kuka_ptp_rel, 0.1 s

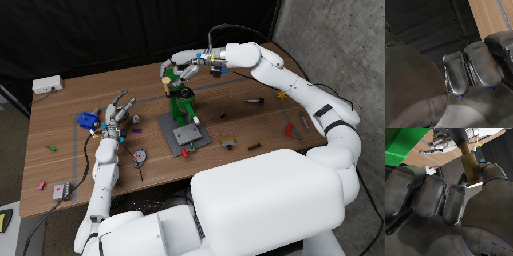R joints -9 -51 -36 -122 13 -16 38, 493 50 381, -23 60 -77, -93 -36 0, 18, tips -59 -150 230, -57 -177 232, -30 -144 134, -9 -147 131, 10 -154 122. L joints 46 32 22 -74 -37 -17 -6, 653 193 167, 36 -93 11, 86 28 -44, 95, tips -74 115 223, -78 229 222, -30 153 127, -9 155 124, 10 161 115. Camera -82 119 993, 52 -14 -84, -27 -96 0

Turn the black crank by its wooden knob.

R: PTP_REL {A1 0.11, A2 0.12, A3 -0.08, A4 0.30, A5 -0.05, A6 0.19, A7 0.09}
R: GRIP(7.4)
